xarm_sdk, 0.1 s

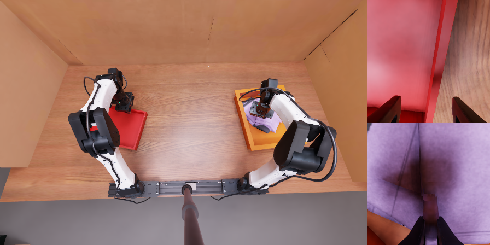R 354 -377 73, 9 -29 -95, -41 -88 23, 9. L 406 317 69, -2 -1 -100, 99 -12 -2, 44. Camera 63 32 796, 33 -1 -94, -2 -100 0
right.set_servo_cartesian([354.3, -377.3, 73.3, 166.4, -11.6, -22.2])
right.set_gripper_position(85)
left.set_servo_cartesian([405.8, 317.5, 69.2, -179.1, 0.4, 83.4])
left.set_gripper_position(415)

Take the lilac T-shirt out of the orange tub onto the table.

right.set_servo_cartesian([354.4, -375.6, 92.7, 168.1, -10.7, -19.4])
right.set_gripper_position(0)
left.set_servo_cartesian([403.6, 310.5, 78.9, -180.5, -1.1, 80.4])
left.set_gripper_position(417)
